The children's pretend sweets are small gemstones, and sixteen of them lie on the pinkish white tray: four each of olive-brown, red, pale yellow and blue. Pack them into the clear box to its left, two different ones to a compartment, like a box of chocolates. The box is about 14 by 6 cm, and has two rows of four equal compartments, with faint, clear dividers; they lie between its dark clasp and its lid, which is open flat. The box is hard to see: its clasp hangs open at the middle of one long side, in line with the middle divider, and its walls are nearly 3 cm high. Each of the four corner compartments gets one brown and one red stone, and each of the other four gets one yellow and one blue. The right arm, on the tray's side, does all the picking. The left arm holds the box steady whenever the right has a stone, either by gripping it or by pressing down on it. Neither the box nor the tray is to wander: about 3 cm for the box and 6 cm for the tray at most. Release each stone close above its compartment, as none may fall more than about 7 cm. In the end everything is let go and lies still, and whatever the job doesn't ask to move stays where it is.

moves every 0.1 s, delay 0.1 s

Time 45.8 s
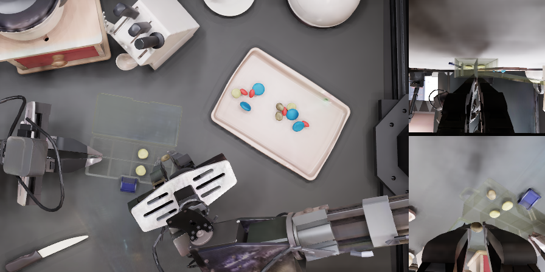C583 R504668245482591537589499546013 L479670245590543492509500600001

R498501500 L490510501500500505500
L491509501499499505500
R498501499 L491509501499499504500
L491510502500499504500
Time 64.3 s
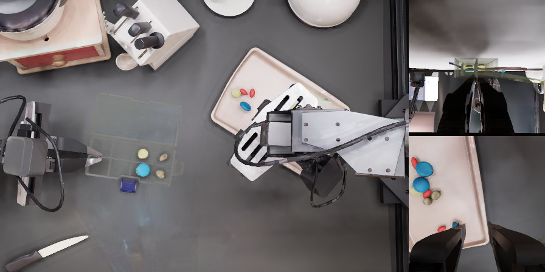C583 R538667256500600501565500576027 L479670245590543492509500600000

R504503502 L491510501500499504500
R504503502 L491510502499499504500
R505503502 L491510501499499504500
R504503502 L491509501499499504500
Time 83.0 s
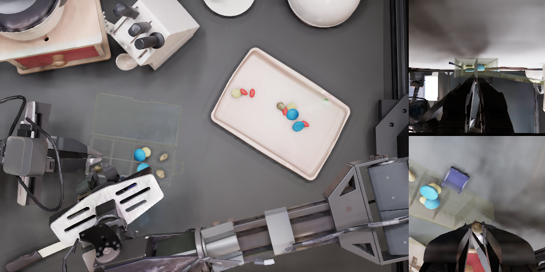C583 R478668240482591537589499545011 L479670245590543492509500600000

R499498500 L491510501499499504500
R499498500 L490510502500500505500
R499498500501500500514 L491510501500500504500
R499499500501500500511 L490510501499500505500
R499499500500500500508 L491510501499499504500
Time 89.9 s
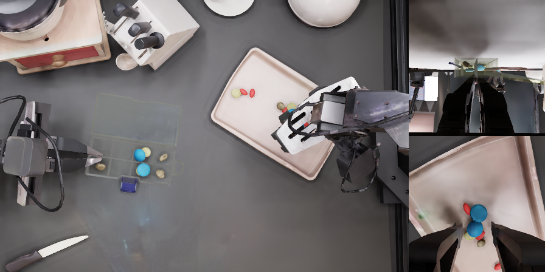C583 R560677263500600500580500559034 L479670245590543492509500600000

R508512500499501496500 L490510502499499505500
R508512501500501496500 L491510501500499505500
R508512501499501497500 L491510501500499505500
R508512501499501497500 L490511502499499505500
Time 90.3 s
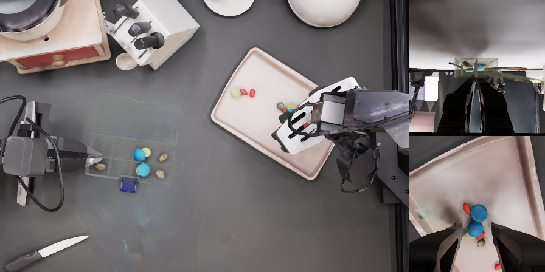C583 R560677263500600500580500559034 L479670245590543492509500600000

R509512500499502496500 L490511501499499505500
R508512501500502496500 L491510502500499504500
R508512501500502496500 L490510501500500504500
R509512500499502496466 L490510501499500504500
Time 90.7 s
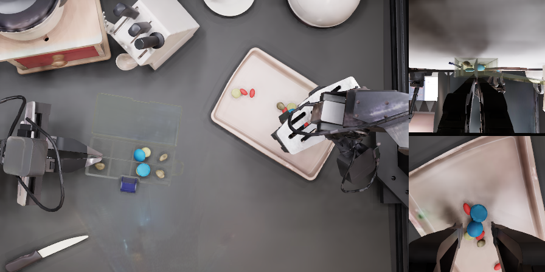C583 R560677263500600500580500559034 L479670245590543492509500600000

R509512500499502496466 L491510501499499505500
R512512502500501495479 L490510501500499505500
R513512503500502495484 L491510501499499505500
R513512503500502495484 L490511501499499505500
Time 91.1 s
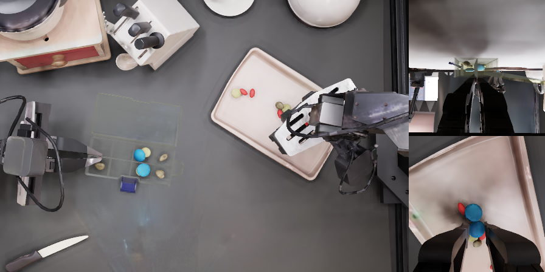C583 R558677262498600499580502559017 L479670245590543492509500600000

R513512503500502494484 L491510502499499504500
R513503503500501494490 L491510502500499504500
R513494503500502495490 L491510502500499504500
R505482500500502495490 L490510501499499505500
R491472497499502497490 L490510501499500504500
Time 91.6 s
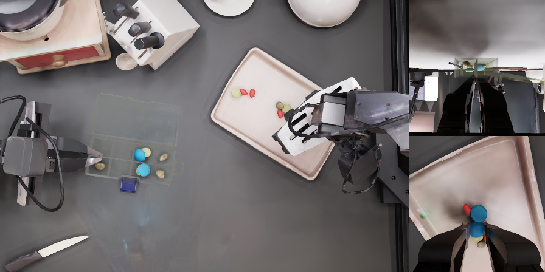C583 R560675262501600500580499560017 L479670245590543492509500600000

R468472489502502500490 L491510502499499504500
R452477482504503501490 L491509501500500504500
R441488477507502503490 L491510502500499505500
R437497478508502503490 L490510501500499505500
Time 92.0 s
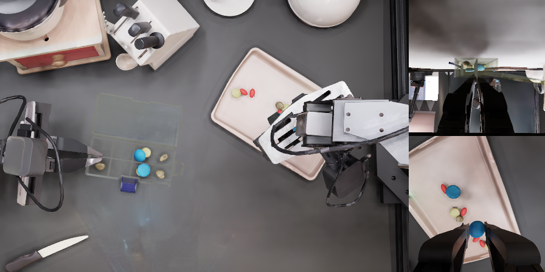C583 R548665259499600503582499557017 L479670245590543492509500600000

R435501478509503504490 L490511501499499505500
R434502478509503504490 L490510501499499505500
R434502477510503505490 L490510502499499505500
R434502478511503506490 L491510502500499505500
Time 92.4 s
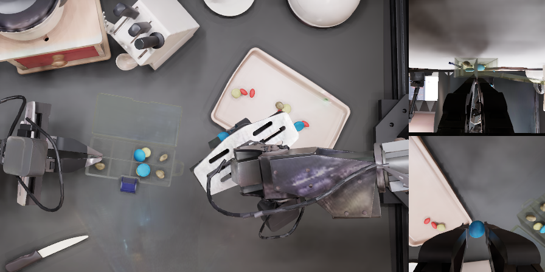C583 R524664251493599514585498553017 L479670245590543492509500600000

R434502478510503506490 L490510501499499505500
R434502478510503506490 L491510501499499504500
R443505482510504506490 L491510502499499504500
R451509485510504506490 L491510501499499504500
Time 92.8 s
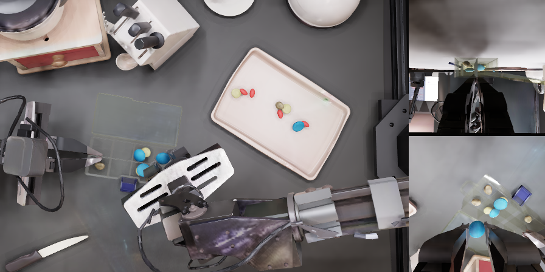C583 R501664244486595526587499549017 L479670245590543492509500600000

R464511489509503505490 L491509501500499504500
R475512493507502504490 L491509501500499504500
R483509496505501503490 L491510502499499504500
R488508497 L491510502499499505500
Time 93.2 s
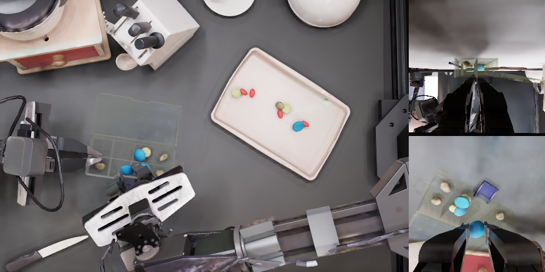C583 R488668240482592536588499547017 L479670245590543492509500600000

R493504498 L490510501500500505500
R497501500 L490510501500500505500
L491510501499499504500
L491510501499499504500
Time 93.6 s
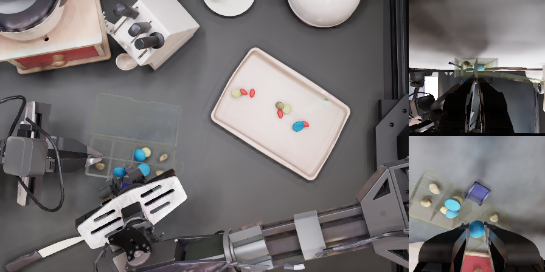C583 R486669239481591537588499547017 L479670245590543492509500600000

L491510501499499504500
L490510502499499505500
L490510502499499505500
L490511501500499505500
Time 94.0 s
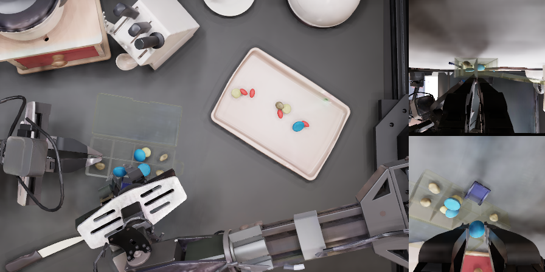C583 R486669239481591538589499546017 L479670245590543492509500600000

L490510501500500505500
L490510501499499505500
L490511502499499505500
L491510501499500504500
L491510501500499504500
L490510502499499505500
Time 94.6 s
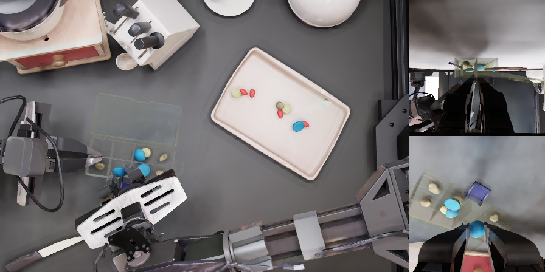C583 R486669239481591538589499546017 L479670245590543492509500600000

L490510501499499505500
L490510502500499505500
L490511501500500505500
L491510502499499504500
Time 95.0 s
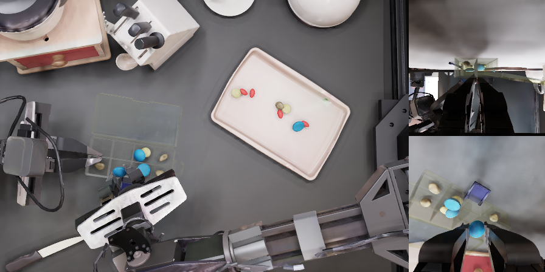C583 R486669239481591538589499546017 L479670245590543492509500600000

L490511501499499505500
L491510501499499504500
R500501500500500499514 L491510501499499504500
R500501500500500499513 L491509502500499504500
R500500500500500500511 L490510502500499505500
L491510501499499505500
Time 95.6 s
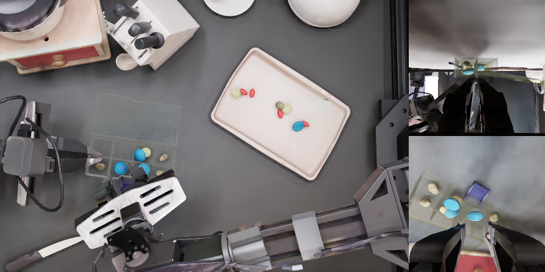C583 R486669239482591538589499546028 L479670245590543492509500600000

L491510501499499504500
L490510502500499504500
L491509502500499504500
R511498502 L490510502499499505500
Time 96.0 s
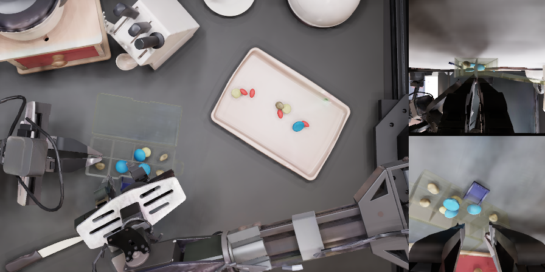C583 R486669239481591538589499546029 L479670245590543492509500600000

R522496504499501499500 L490511501500500505500
R536489504497503500500 L491510501500499505500
R548487505494506499500 L490510501499500505500
R557488506492508499500 L490510502499499505500
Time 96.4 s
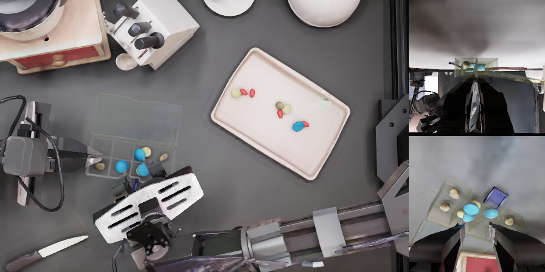C583 R495669241484592537590498544029 L479670245590543492509500600000

R564492507491509499500 L490511501500500505500
R567496508490510499500 L490510502500499505500
R569500510490511498500 L490511501500499505500
R569502511489512497500 L491510501499499504500
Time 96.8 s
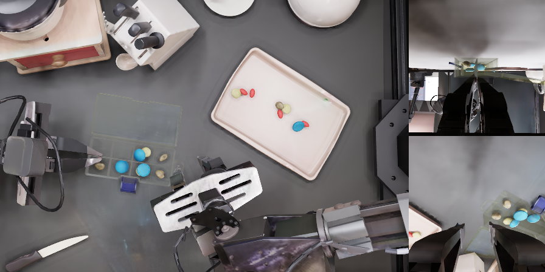C583 R517666242488595528594501535029 L479670245590543492509500600000

R571504512489513497500 L491510501499499504500
R570505512489513497500 L491509502500499504500
R571508511489513496500 L491510501500499504500
R563511510489513496500 L490510502499499505500
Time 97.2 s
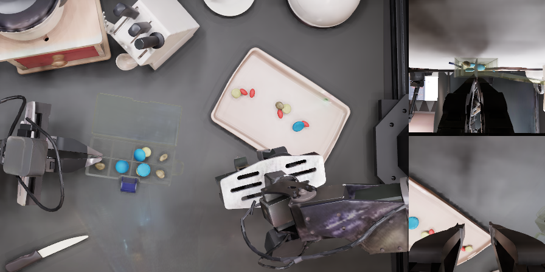C583 R540667245494598517598503522029 L479670245590543492509500600000

R557513508490513496500 L491510502499499504500
R545513507491512496500 L490510501500500504500
R535511505491510496500 L490510501500499505500
R525510504493508497500 L490510501500500505500
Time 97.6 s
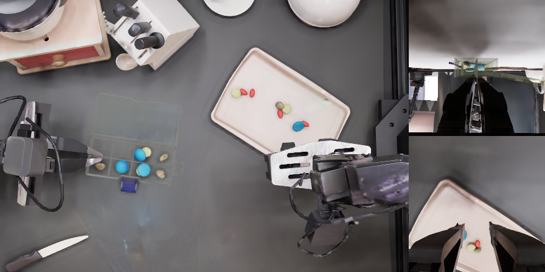C583 R558669247498600506600502508029 L479670245590543492509500600000

R519508503495506497500 L490510501500500505500
R512506502497504497500 L490510502499499505500
R507505502498502498500 L491510501499499504500
R506505501 L490511501499499505500
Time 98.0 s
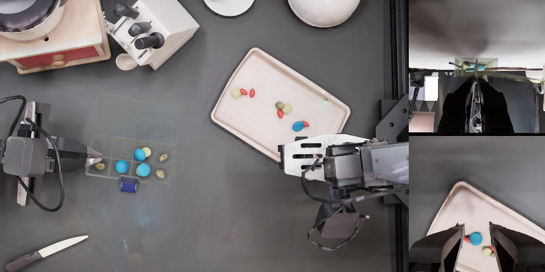C583 R562670248499600501600501502029 L479670245590543492509500600000

R506505501 L491510501500499504500
R505505501500502497500 L490510501500499505500
R505505501500502497500 L490510501499500505500
R505505501500501497500 L491509501499500504500
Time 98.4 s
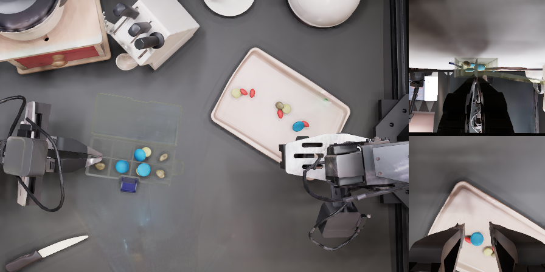C583 R563670248498600500600502502029 L479670245590543492509500600000

R504505501 L490510501500500504500
R504505501 L491510501500499504500
R504505501 L491510502499499504500
R504505501 L491510501500499505500
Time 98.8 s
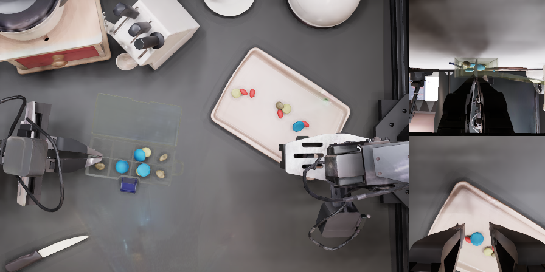C583 R563670248498600500600502502029 L479670245590543492509500600000

R504505501 L491509501500499504500
R504505501 L490511502499499505500
R504505501 L491510502499499505500
R504505501 L490510502499499505500
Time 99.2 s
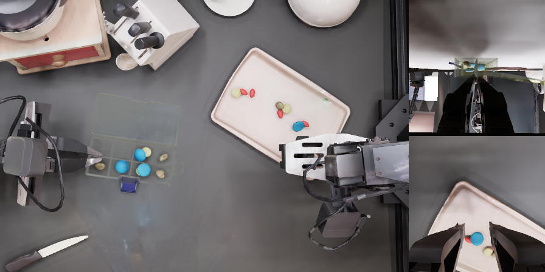C583 R563670248498600500600502502029 L479670245590543492509500600000

R504506505500512497500 L490510501500500504500
R504507508500523497500 L491510501500500504500
R502506514500533498500 L491510502500499504500
R501506518500538498500 L490510502500499505500
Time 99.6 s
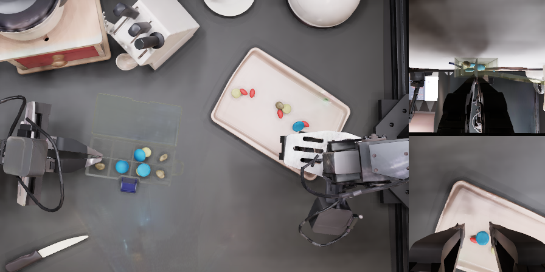C583 R564671249500600500599500484029 L479670245590543492509500600000

R499506519500541498500 L491509501499499504500
R499506519500542498500 L490510502499499505500
R498509517500541499500 L490510502500499505500
R499512515500539499500 L491510501500500505500
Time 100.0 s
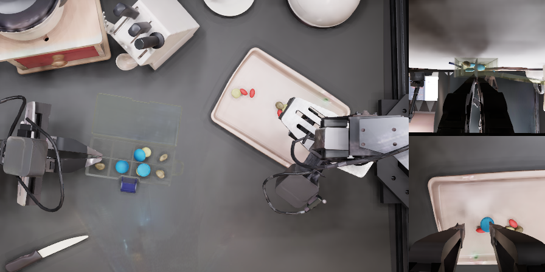C583 R564673255502600500578499438029 L479670245590543492509500600000

R499515510500530500500 L491510501499499504500
R500517505500522499500 L491511502499499504500
R500515501499512499500 L491510502499499504500
R503514501499505498500 L491509502500499504500
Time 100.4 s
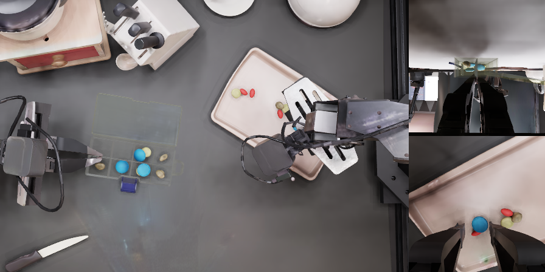C583 R563677258501600500553500415029 L479670245590543492509500600000

R504511501 L490510501500499505500
R504511501 L490510501499499505500
R503511501 L491510502499499505500
R503511501 L490510502499499505500
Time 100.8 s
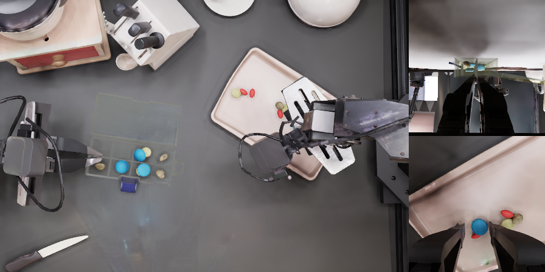C583 R563677258501600500551499414029 L479670245590543492509500600000

R503510501 L490510501500500504500
R503511500 L491510501500500504500
R503511500 L490511501499499505500
R503511501 L491510501499499504500
R503511501 L490510502500499505500
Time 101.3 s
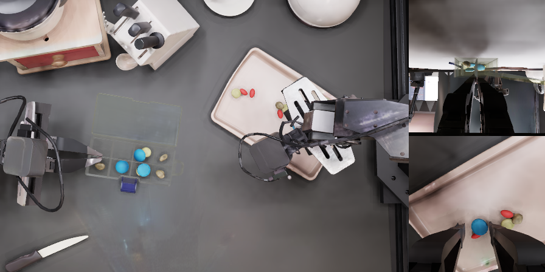C583 R563677258501600500551499414029 L479670245590543492509500600000

R503510501 L491510502500499505500
R504511500 L491510501499499504500
R503511501 L491510502499499504500
R503511500 L491510502499499504500
R504511500 L490510502500499505500
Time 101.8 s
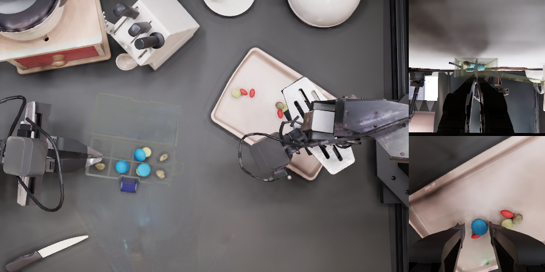C583 R563677258501600500551499414029 L479670245590543492509500600000

R503511501 L491509501500499504500
R504511501 L491510502499499505500
R503511501 L490511501499499505500
R503510501 L490510502500499505500
R503510501500502499472 L490510501500500505500
R503510501500502499472 L490510501499500505500
R505510497499501498484 L491510501499499504500
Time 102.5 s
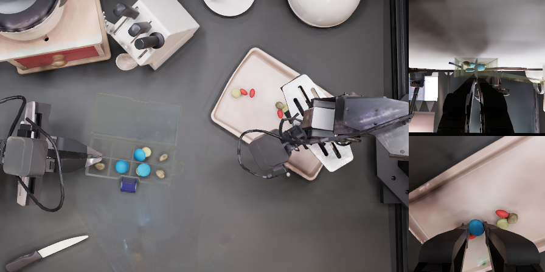C583 R562677259500600501551501414017 L479670245590543492509500600000

R507509495499501497485 L491510501500499504500
R507509496499501497485 L491510501500499504500
R507509496499501497485 L490510501499499505500
R507500496499501497490 L490510501499499505500
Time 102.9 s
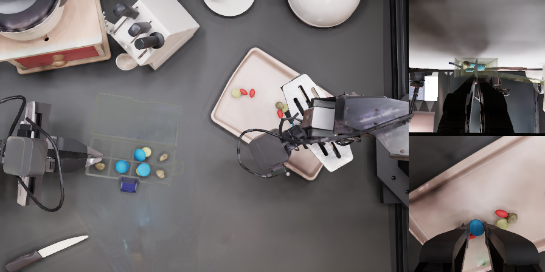C583 R562677259500600501550501414016 L479670245590543492509500600000

R506491496499501497490 L491510501500500504500
R499479495499501497490 L491510502500499504500
R487469495 L491510501500500504500
R464468493502490500490 L491509501500500504500
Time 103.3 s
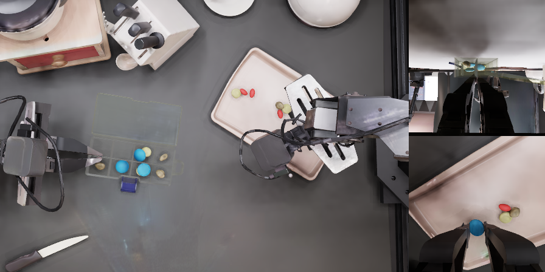C583 R563673259503600500549499413016 L479670245590543492509500600000

R448471490505481499490 L490510502499499505500
R436483487508472498490 L490510501499500505500
R432492487509468497490 L490510501500500505500
R431497488510464497490 L491510501500499505500
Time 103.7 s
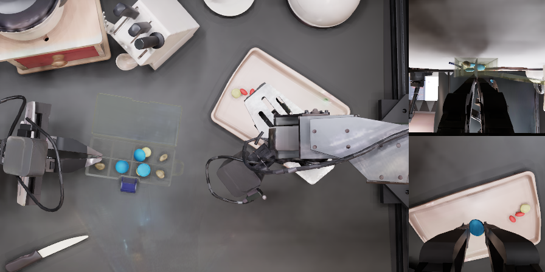C583 R545664256504600508569503427016 L479670245590543492509500600000

R430498488511462497490 L491510501499499505500
R430498488512461497490 L491510501500499504500
R430497487513460497490 L491510502500499504500
R429497488513460498490 L491510502499499504500
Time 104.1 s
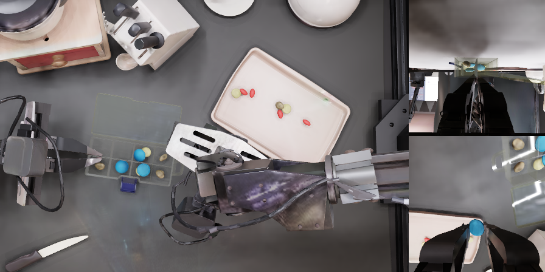C583 R520664252501598522595506468016 L479670245590543492509500600000

R429497487512460498490 L491510501500499504500
R438501489511463498490 L491509501500499504500
R447504491511465498490 L491509501499500504500
R462506493509469499490 L490510501499500505500
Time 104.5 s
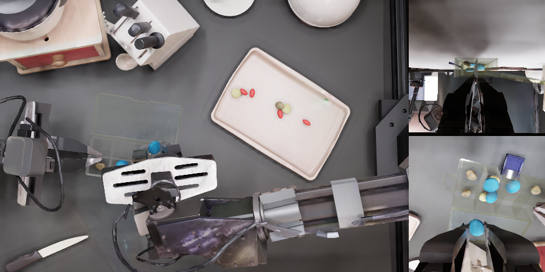C583 R497665249491594534598503518016 L479670245590543492509500600000

R471506494508472500490 L491510501500499504500
R480504495505483500490 L490511501500499505500
R485503496502493501490 L490510502500499505500
R491500497 L491509501499499504500
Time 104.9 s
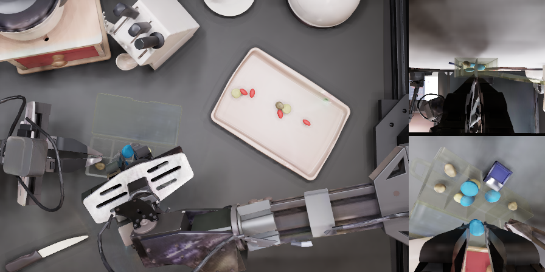C583 R488669248483591537590498544016 L479670245590543492509500600000

R495498498 L490511502499499505500
R496497499 L490510502499499505500
R496495498 L491510502500499505500
R496495498 L491510501500500505500
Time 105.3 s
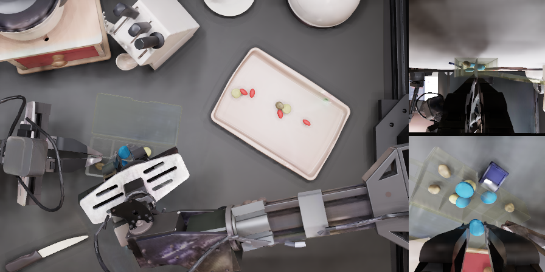C583 R487670247483591537590498545016 L479670245590543492509500600000

R497494499 L491510502499499504500
R497495499 L491510501499500504500
R497495498 L491510501499499504500
R497495498 L491510501500499504500
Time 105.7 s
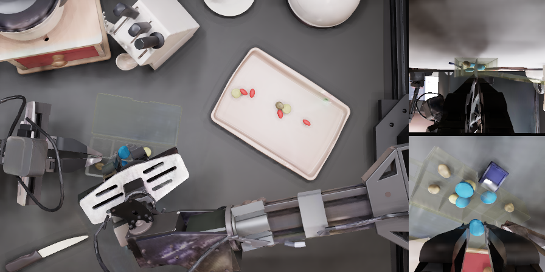C583 R487670247483591537589498545016 L479670245590543492509500600000

R498495499 L491509501500499504500
R497496499 L490510501499499505500
R497496499 L491510501499499505500
R498495498 L490510501500500505500
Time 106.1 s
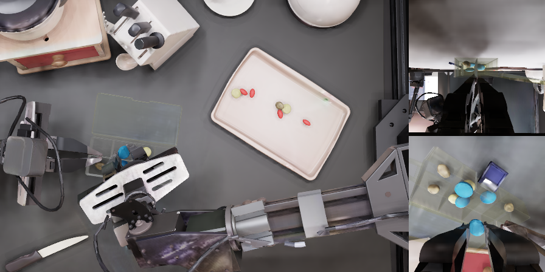C583 R487670247483591537589499545016 L479670245590543492509500600000

R497496499 L490510502500499505500
R498496499 L490511502499499505500
R498495499 L491510501499500504500
R497495498500499501514 L490510502500499504500
